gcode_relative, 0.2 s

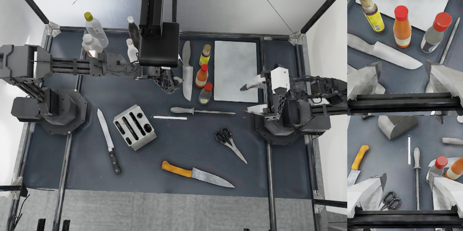R 1 -244 298, -1 81 -58, 100 1 0, 62. L 122 -22 205, 31 -63 -72, -90 -43 -1, 61. Camera -267 -27 1037, 26 1 -96, 5 -100 0

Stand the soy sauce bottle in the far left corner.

T2 G91 G1 X-9.5 Y-15.3 Z2.3 A0.3 B0.0 C-0.9 S61.8
